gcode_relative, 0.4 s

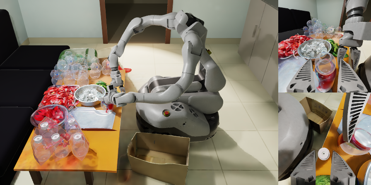R 475 -19 316, -11 41 -91, 97 25 0, 69. L 575 51 400, 30 -81 -51, -94 -35 0, 110. Camera 482 1571 1470, -8 -82 -56, -99 10 0

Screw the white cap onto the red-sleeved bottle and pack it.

T1 G91 G1 X0.4 Y-0.2 Z0.0 A0.0 B0.0 C0.0 S53.1
T2 G91 G1 X0.0 Y0.0 Z0.0 A0.0 B0.0 C0.0 S45.1
